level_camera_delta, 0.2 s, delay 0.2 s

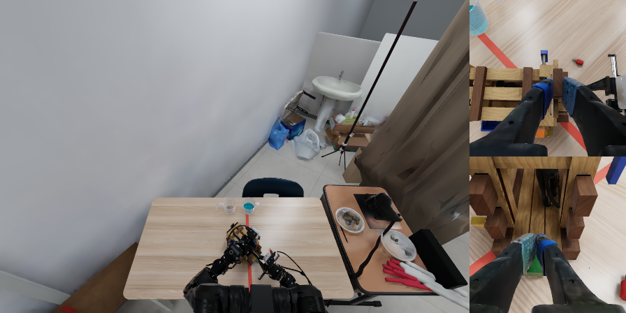R 134 1171 377, -65 35 67, 72 0 70, 0. L 103 1012 403, 53 67 52, 70 0 -71, 8. Camera 1221, 0 71 71, 100 -1 0

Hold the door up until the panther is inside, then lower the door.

R513496486500501500500 L500500500500500500492
